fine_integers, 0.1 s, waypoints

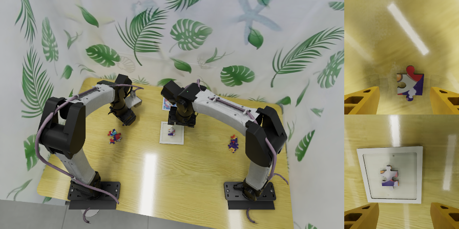R 261 -31 97, 9 9 -99, -9 -99 -10, 49. L 319 220 30, 5 -1 -100, -65 -76 -2, 49. Camera -91 11 844, 47 -1 -88, 0 -100 1
26086,-3100,9733,-30434,1395,-1243,4904,31944,21989,3019,-29402,10813,-738,4905

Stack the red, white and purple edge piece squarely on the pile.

24494,-16328,9551,-30604,1055,-996,4944,30566,22388,1018,-29415,10830,182,4974
